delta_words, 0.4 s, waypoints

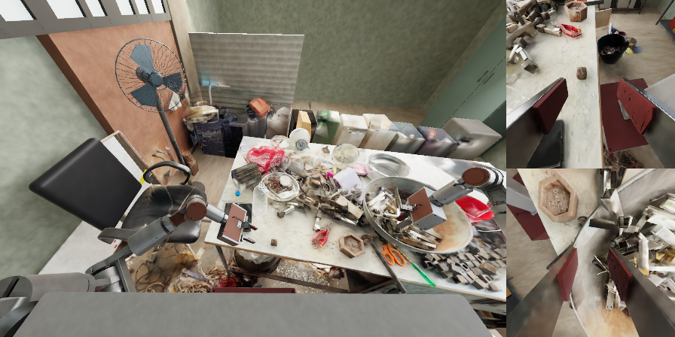R 641 670 344, -20 98 -1, 50 11 86, 33. L 1 730 314, 75 65 -13, -17 0 -98, 54. Base. Camera 863, 0 70 71, 100 0 0

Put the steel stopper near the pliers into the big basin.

R left 103 down 11 away 36 tipaway 5 cw 27 tipright 4 close 2 L away 1 tipaway 0 open 1 B500500500
